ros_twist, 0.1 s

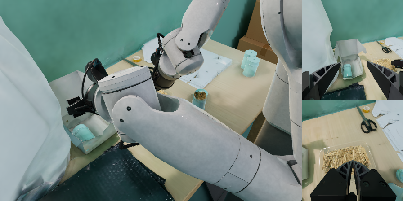R 376 67 76, 49 -14 -86, -32 -95 -3, 1. L 365 313 222, 80 -21 -57, -26 -97 0, 80. Camera -36 539 616, 49 -54 -68, -74 -68 0

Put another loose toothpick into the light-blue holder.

right_twist: {linear: {x: -0.001, y: -0.015, z: 0.056}, angular: {x: 0.35, y: 0.19, z: -0.29}}
right_gripper: {position: 0.000}
left_twist: {linear: {x: 0.000, y: 0.000, z: 0.000}, angular: {x: 0.00, y: 0.00, z: 0.00}}
left_gripper: {position: 0.080}
